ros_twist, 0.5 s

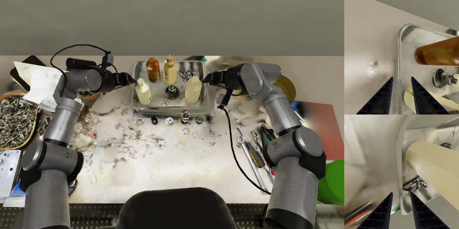R 593 -216 56, 30 42 -85, 7 88 46, 37. L 620 122 60, 45 -45 -77, -6 -88 47, 37. Camera 145 -24 866, 36 -3 -93, -8 -100 0

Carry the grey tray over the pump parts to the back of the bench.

right_twist: {linear: {x: 0.000, y: -0.018, z: 0.048}, angular: {x: 0.00, y: 0.00, z: 0.00}}
right_gripper: {position: 0.037}
left_twist: {linear: {x: 0.002, y: 0.019, z: 0.048}, angular: {x: 0.00, y: 0.00, z: 0.00}}
left_gripper: {position: 0.037}
